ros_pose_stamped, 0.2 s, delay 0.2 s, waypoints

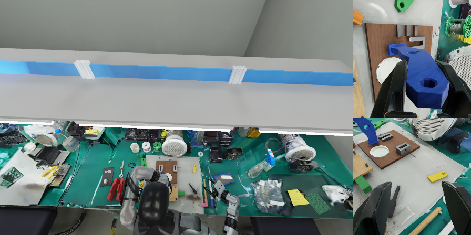R 221 -260 151, 58 73 -37, 78 -62 -1, 52. L 255 48 116, 64 27 -72, 74 5 67, 27. Camera -48 -66 1090, 64 3 -76, 7 -100 2
right_pose: {position: {x: 0.2213, y: -0.2596, z: 0.1507}, orientation: {x: -0.746, y: -0.357, z: -0.505, w: 0.246}}
right_gripper: {position: 0.0517}
left_pose: {position: {x: 0.2549, y: 0.0477, z: 0.1161}, orientation: {x: 0.605, y: 0.704, z: 0.334, w: 0.164}}
left_gripper: {position: 0.0271}

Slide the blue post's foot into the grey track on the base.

right_pose: {position: {x: 0.2203, y: -0.2656, z: 0.1533}, orientation: {x: -0.751, y: -0.351, z: -0.505, w: 0.240}}
right_gripper: {position: 0.0528}
left_pose: {position: {x: 0.2581, y: 0.0538, z: 0.1172}, orientation: {x: 0.600, y: 0.705, z: 0.345, w: 0.153}}
left_gripper: {position: 0.0006}
